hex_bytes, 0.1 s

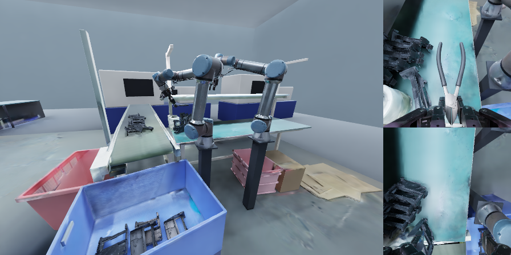R 193 14 1251, -21 98 -7, 31 0 -95, 88. L -153 156 1165, 47 87 17, 33 0 -94, 21. Camera 473, 0 30 95, 100 0 0

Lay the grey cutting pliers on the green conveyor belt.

8008008008008008000006867D87C8800800800FFF
